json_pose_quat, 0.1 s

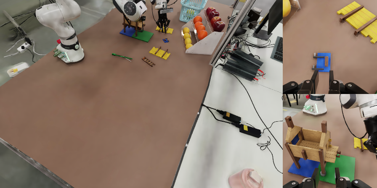R 326 -123 233, -25 76 -60, 94 33 2, 30. L 484 102 72, 43 -38 -82, -67 -75 0, 23. Camera 861 -1141 862, -23 53 -82, 88 47 6
{"right": {"position": [0.326, -0.123, 0.233], "rotation": [0.360, -0.514, -0.732, -0.265], "gripper": 0.030}, "left": {"position": [0.484, 0.102, 0.072], "rotation": [0.107, 0.890, -0.340, 0.284], "gripper": 0.023}}

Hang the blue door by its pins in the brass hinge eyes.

{"right": {"rotation": [0.361, -0.513, -0.732, -0.266]}, "left": {"position": [0.488, 0.097, 0.068], "rotation": [0.106, 0.890, -0.341, 0.284], "gripper": 0.024}}
